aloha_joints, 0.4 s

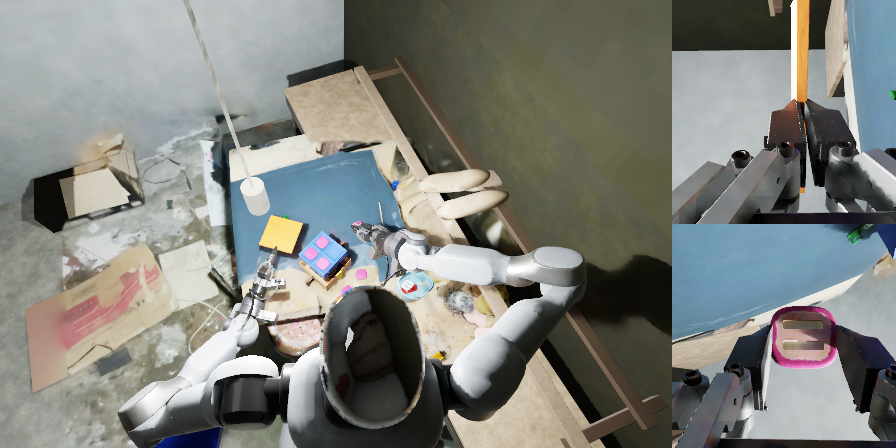R joints 16 41 -80 106 -72 -5 -24, 561 -34 193, 66 51 -54, -36 86 36, 39. L joints 68 -36 10 -94 45 9 -38, 498 251 158, 95 -32 5, 4 -2 -100, 6. Camera -86 40 1342, 50 0 -87, -3 -100 -2
[1.190, -0.631, 0.167, -1.635, 0.789, 0.163, -0.667, 0.06, 0.272, 0.722, -1.399, 1.856, -1.260, -0.093, -0.426, 0.40]

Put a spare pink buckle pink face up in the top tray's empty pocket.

[1.190, -0.631, 0.167, -1.635, 0.789, 0.163, -0.667, 0.00, 0.214, 0.761, -1.492, 1.885, -1.591, -0.242, -0.458, 0.00]
